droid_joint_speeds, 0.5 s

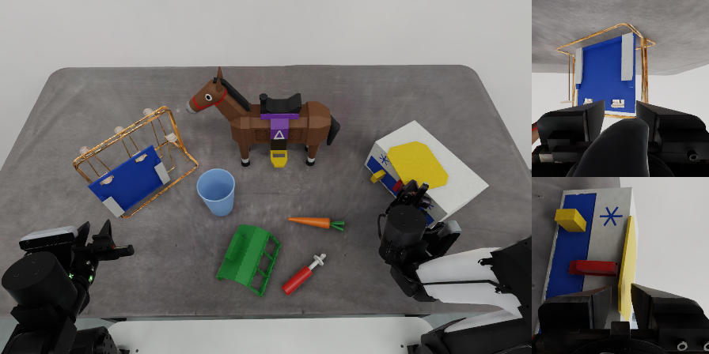R joints 19 90 10 63 47 103, 327 -317 101, 86 -47 -20, 17 -11 98, 22. L joints 8 11 12 -23 1 0, 228 328 140, 91 11 -40, -12 99 0, 35. Camera -5 8 695, 52 -1 -85, -1 -100 0

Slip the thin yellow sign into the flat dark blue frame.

[0.00, -0.04, 0.01, -0.04, 0.01, 0.00, 1.00, 0.00, 0.00, 0.00, 0.00, 0.00, 0.00, 0.62]
